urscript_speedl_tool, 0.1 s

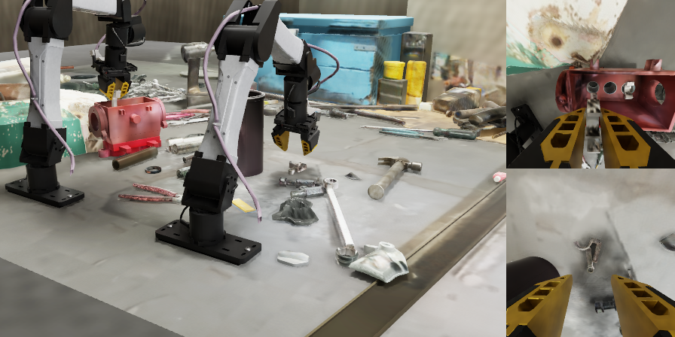R 111 369 1245, 5 97 24, 87 7 -48, 50. L -385 266 1405, -16 98 11, 77 5 64, 16. Camera 438, 0 32 95, 100 -1 0

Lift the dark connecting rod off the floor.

speedl(in_tool([-0.010, 0.003, 0.092, 0.03, -0.14, -0.04]), a=5) # right
rq_move(116) # right
speedl(in_tool([-0.005, 0.017, 0.091, 0.27, -0.12, 0.06]), a=5) # left
rq_move(255) # left
